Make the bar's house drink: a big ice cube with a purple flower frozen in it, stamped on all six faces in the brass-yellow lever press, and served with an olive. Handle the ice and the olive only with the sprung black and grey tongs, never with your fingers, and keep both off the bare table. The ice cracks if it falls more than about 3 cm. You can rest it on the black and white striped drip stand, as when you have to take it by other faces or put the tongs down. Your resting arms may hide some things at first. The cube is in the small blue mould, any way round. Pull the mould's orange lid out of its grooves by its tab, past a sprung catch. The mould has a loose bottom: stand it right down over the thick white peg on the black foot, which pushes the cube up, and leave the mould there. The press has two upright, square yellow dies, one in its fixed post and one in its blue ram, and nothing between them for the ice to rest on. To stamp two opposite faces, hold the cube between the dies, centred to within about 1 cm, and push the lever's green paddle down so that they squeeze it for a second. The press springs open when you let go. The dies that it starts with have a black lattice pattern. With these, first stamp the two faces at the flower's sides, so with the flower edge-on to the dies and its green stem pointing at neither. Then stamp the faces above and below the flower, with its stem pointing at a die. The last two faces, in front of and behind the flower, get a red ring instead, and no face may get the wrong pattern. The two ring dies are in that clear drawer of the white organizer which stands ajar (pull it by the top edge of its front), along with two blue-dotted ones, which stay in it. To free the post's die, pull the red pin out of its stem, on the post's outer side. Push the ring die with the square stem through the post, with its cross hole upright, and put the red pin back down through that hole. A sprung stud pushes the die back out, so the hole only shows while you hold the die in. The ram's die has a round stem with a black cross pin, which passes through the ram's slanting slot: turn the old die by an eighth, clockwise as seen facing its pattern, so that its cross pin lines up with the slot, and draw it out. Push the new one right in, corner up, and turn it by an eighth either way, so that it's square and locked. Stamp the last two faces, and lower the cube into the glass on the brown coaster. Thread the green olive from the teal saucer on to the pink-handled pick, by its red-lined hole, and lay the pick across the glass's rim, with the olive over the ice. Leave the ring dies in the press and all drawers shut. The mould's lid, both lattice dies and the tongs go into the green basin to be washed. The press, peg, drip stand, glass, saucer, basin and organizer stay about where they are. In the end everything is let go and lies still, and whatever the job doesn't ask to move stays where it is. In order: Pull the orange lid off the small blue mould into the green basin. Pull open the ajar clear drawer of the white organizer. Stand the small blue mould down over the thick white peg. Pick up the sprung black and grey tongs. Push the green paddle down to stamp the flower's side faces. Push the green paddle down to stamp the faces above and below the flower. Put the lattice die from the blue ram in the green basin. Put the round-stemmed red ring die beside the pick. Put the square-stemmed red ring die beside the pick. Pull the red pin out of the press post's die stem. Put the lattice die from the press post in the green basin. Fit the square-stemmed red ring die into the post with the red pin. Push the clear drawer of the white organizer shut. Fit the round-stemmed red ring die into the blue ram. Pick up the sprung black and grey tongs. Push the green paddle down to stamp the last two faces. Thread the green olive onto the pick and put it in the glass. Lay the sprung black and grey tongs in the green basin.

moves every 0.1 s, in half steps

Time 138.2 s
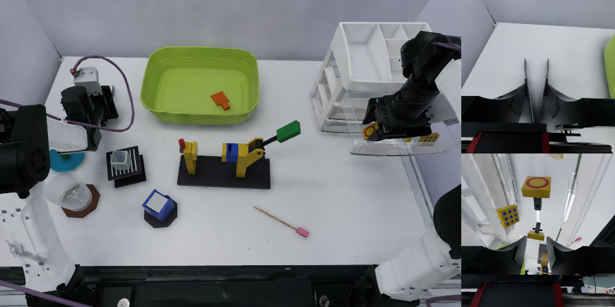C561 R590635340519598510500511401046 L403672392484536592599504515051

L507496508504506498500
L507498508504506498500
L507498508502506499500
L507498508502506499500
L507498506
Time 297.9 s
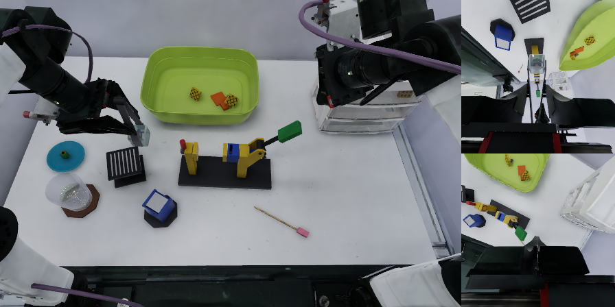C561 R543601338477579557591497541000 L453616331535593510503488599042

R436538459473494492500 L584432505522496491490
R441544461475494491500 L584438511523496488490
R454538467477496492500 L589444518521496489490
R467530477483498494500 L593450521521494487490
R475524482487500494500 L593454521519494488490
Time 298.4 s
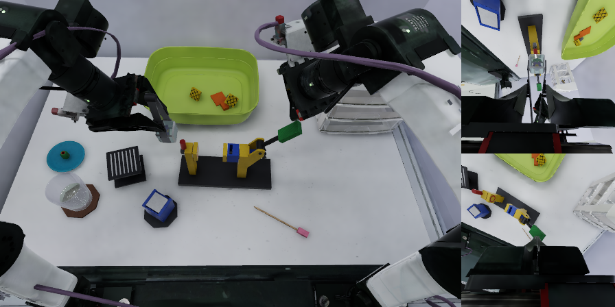C561 R532608334477586545588499547000 L469611329539591513505484599042

R488514486492502497500 L591474523509494490490
R495508489494502496500 L589490527500494496490
R501504491494504496500 L582504532495494498490
R503504492496504495500 L568526529488494503490
R503504492497504497500 L547534520483492507490
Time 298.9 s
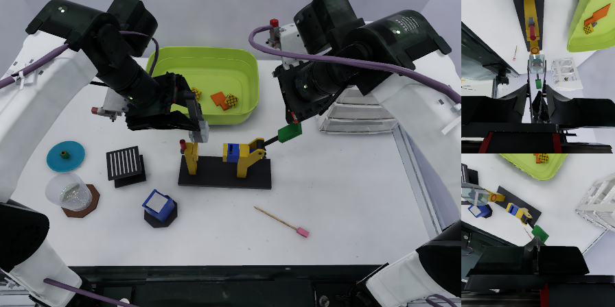C561 R531609333477587544588500547000 L485612330541591508506489599042

R503504492 L530528516484492509490
R501504493 L522520513489494509490
R501502493 L516514508492496507490
R502502495 L510514504494496507490
L508514503496496506490
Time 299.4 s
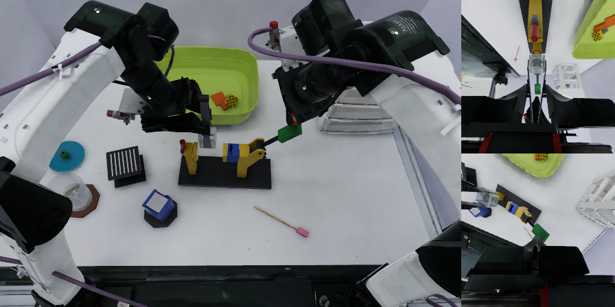C561 R531609332479588543589499546000 L489617331538593500505498600042

L507514506498496505490
L507516506498498505490
L507520508498498505490
L507520508498498505490
L505516507
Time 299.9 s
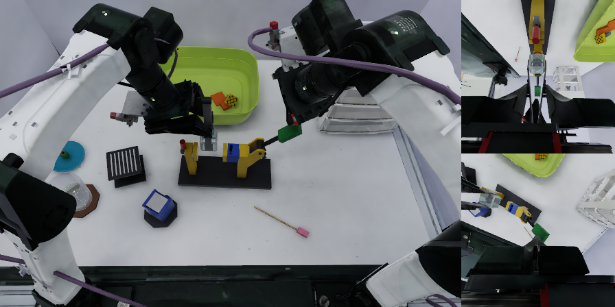C561 R531609332479588543589499545000 L490619331537593498504501600042

L505510507
L502508506
L502508506
L502508506
L502508506
L500508506
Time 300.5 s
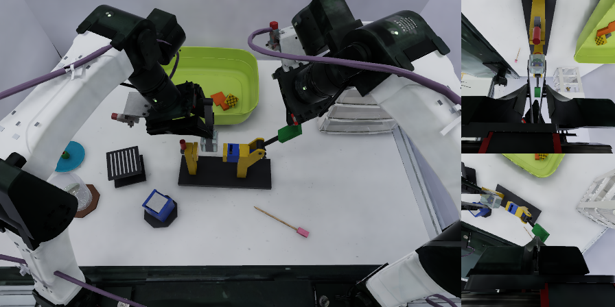C561 R531609332479588543589499545000 L490620331536593498504501600042

L500504506
L500502506
L502500504
hold
hold
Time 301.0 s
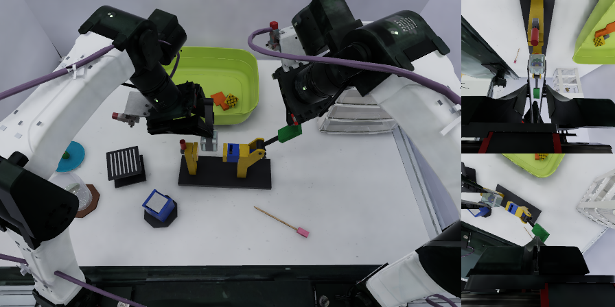C561 R531609332479588543589499545000 L490621332535594498503501600042

hold
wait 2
L500510496
L500520494
L499532492499502498490
L501528493
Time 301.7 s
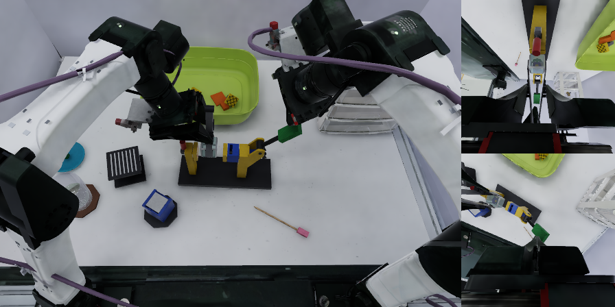C561 R531609332479588543589499545000 L490627331533594495503505600042

L500516500508500493490
L499504503510500492490
L498490505511500491490
L495482504511500491490
L493480503511500491490
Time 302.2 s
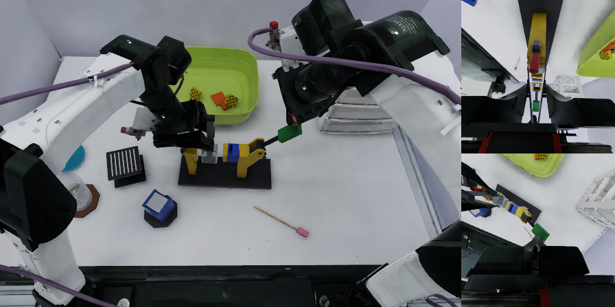C561 R531609332479588543589499545000 L490634332533594495503505600042

L488482498510500492490
L488478498508500493490
L485474500508500493490
L479474502509500494490
L479474502509500494490
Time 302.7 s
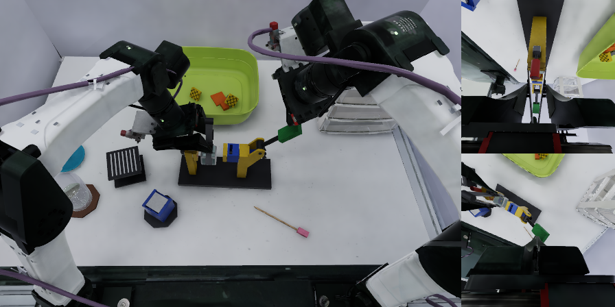C561 R531609332479588543589499545000 L489636331534594495503504600042

L481472501508500493490
L487470499508502493490
L488470498508502493490
L490468497506502493490
L490468497506502493490
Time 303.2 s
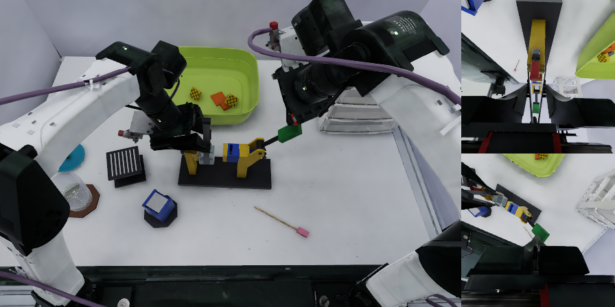C561 R531609332479588543589499545000 L488636332534594497503503600042

L493470499506502493490
L496478495
L498490496
hold
L501506497
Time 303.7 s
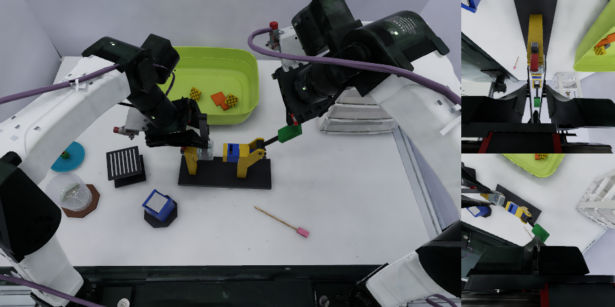C561 R531609332479588543589499545000 L487632332537593500504499600042

L501506497
L501506497
L499506498
L500506500
L500506500
L500506500
L501506502
L501506502
L501506502
L501506502
L501506502
L501504502
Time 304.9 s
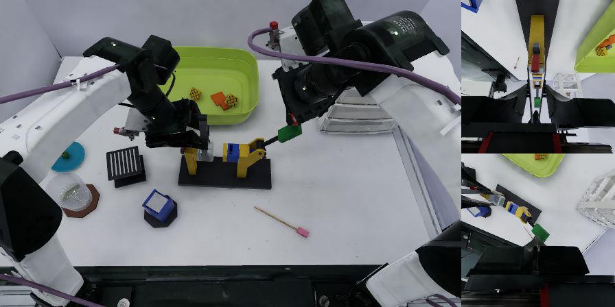C561 R531609332479588543589499545000 L487632331537593498504500600042

hold
hold
hold
R500520500
R500540500
R518558501491500495500
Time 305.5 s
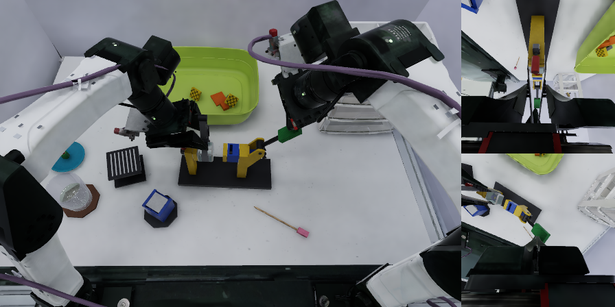C561 R532613331480589542589499545000 L487633331537593498504501600042

R533558508486502493500
R540558514481500490500
R552572511472500485500
R549590508468498480500
R540602503465498477500
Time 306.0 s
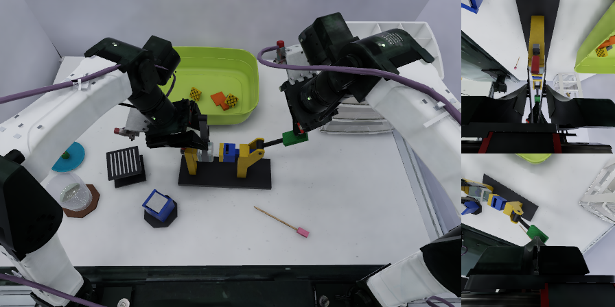C561 R537621333482592535590501544000 L487633331537593498504501600042

R530590494468496480500
R520580492476496484500
R516572491482498488500
R511570491485498491500
R510562494488498492500
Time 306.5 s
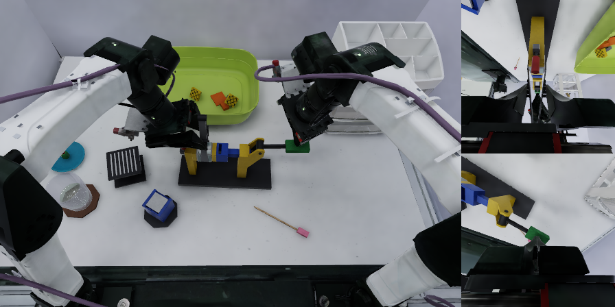C561 R540631333486595528589500545000 L487633331536593498504501600042

R508554493489498494500
R508560493486498493500
R508566493484500492500
R508572493484500492500
R508578493481500490500
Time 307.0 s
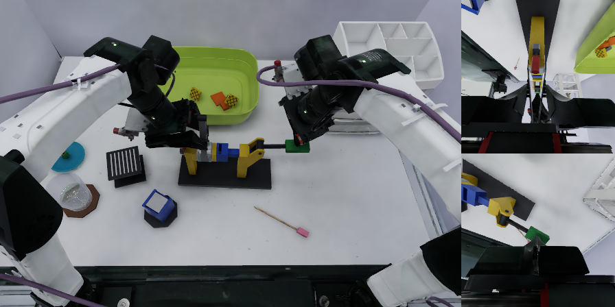C561 R540631333485593532589499545000 L487633331536593498504501600042

R508582493481500490500
R506584493478500489500
R508584493476500488500
R508584493476500488500
R508584493476500488500
R508584493476500488500
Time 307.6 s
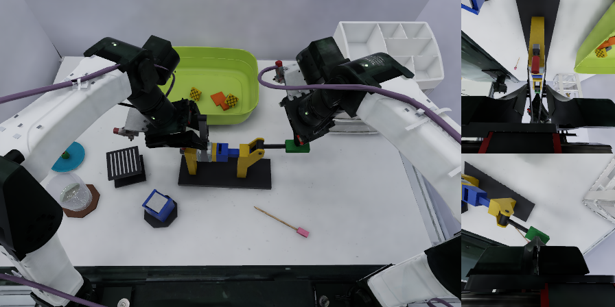C561 R540631333484593534589499545000 L487633331536593498504501600042

R508584493473500487500
R508584493473500487500
R508582493473500487500
R508582493473500487500
R508582493473500487500
R508584493473500487500
R508582493473500487500
R508582493473500487500
R508584493473500487500
R508584493473500487500
R508582493473500487500
R508582493473500487500
R508584493473500487500
R508582493473500487500
R508582493473500487500
R508564493473500487500
R508548493473500487500
R503518492476498488500
R499488492481498490500
R499482492484498493500
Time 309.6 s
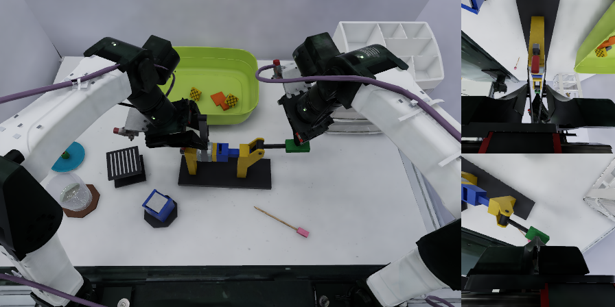C561 R540630333485594529589500545000 L487632332537593498504500600042

R488456492497498499500
R480442489508500503500 L497504497
R480450487508500503500 L494508491495498504490
R473438487513500506500 L493510492496498506490
R471424488516502507500 L493508492496498506490
